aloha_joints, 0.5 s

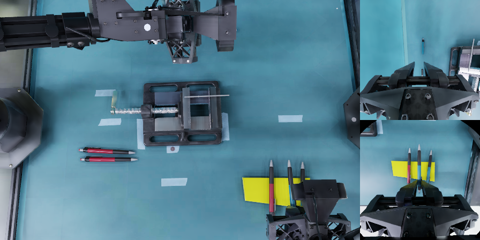R joints 48 15 22 -15 70 144, -202 -221 57, 35 -1 -94, 1 -100 2, 8. L joints 15 17 3 31 44 2, 201 -14 149, 47 -34 -81, -87 0 -50, 26. Camera -156 1 782, 22 3 -98, -1 -100 -4
[0.255, 0.288, 0.060, 0.541, 0.775, 0.032, 0.37, 0.838, 0.261, 0.391, -0.253, 1.215, 2.517, 0.12]

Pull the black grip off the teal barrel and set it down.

[0.255, 0.288, 0.060, 0.541, 0.775, 0.032, 0.38, 0.684, -0.047, 0.693, -0.433, 1.010, 2.192, 0.00]
